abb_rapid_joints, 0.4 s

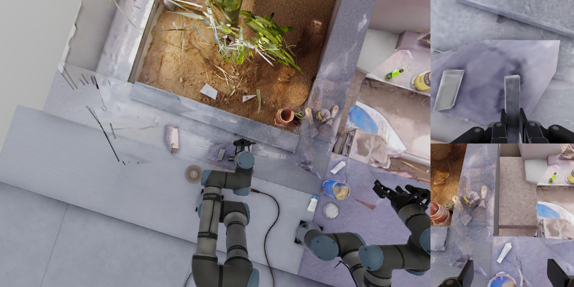R joints -71 -53 -111 -77 81 15, 379 -360 425, 50 1 -87, 2 -100 0, 87. L joints -79 -68 -141 -62 90 -6, 303 225 104, 0 0 -100, 29 -96 0, 17. Camera 282 353 1422, 5 2 -100, 30 -95 0
T_ROB_R: MoveAbsJ [-71.2,-53.3,-111.2,-76.7,81.3,15.0], vmax, fine, tool0;
T_ROB_R: g_MoveTo 87.0;
T_ROB_L: MoveAbsJ [-79.4,-67.9,-140.5,-61.7,89.9,-6.4], vmax, fine, tool0;
T_ROB_L: g_MoveTo 17.3;

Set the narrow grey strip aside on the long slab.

T_ROB_R: g_MoveTo 87.6;
T_ROB_L: MoveAbsJ [-79.4,-66.9,-139.7,-63.4,89.9,-6.4], vmax, fine, tool0;
T_ROB_L: g_MoveTo 0.5;
